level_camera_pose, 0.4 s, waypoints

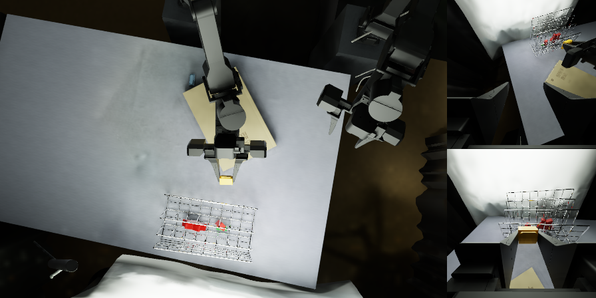R 16 1108 -11, 0 35 -94, -100 7 3, 28. L 275 995 79, -27 75 -60, -88 5 47, 60. Camera 1239, 1 100 5, 100 -1 0
R504777247500535406400507503028 L569749270473575440412505547060

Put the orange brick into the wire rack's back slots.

R496772220487507401401500513000 L569749270473575440411505546060
